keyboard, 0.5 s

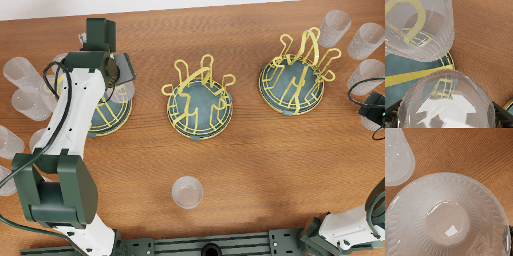R 512 823 336, 33 82 47, 82 -1 -57, 93. L -223 742 414, -13 90 42, 93 -3 37, 69. Camera 903, -2 94 34, 100 2 0

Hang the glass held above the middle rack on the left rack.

R> d2 f5 w3 L> a1 f11 x41
